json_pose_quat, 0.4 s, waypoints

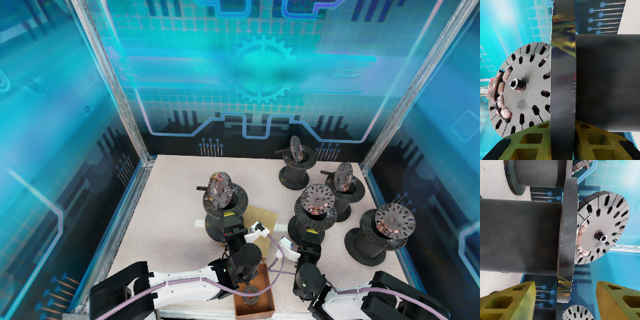R 288 -189 158, 96 -27 -4, 6 6 100, 41. L 294 93 249, 93 36 -1, -4 8 -100, 13. Camera -59 43 895, 68 3 -73, 5 -100 1
{"right": {"position": [0.288, -0.189, 0.158], "rotation": [0.569, 0.557, 0.457, 0.396], "gripper": 0.041}, "left": {"position": [0.294, 0.093, 0.249], "rotation": [0.599, -0.568, 0.425, -0.371], "gripper": 0.013}}

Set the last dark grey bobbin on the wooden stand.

{"right": {"position": [0.276, -0.193, 0.155], "rotation": [0.480, 0.443, 0.614, 0.443]}, "left": {"position": [0.292, 0.020, 0.265], "rotation": [0.566, -0.560, 0.435, -0.421], "gripper": 0.000}}
